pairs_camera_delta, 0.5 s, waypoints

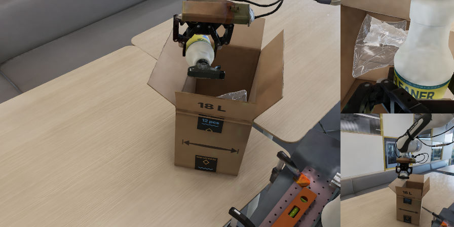R 72 -150 832, -6 69 72, -100 -5 -3, 69. Camera 877, 0 -71 -71

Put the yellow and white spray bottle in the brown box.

position x=+79 y=+17 z=+142 rotation rx=-6.7 ry=+10.6 rz=+6.9 grip=-40
